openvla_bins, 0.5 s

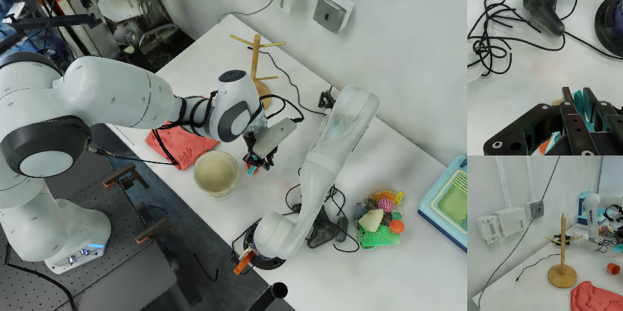R 109 28 983, 33 65 68, -74 63 -24, 18. Camera 1093, 0 -37 -93

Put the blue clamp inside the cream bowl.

70 140 134 140 116 119 1
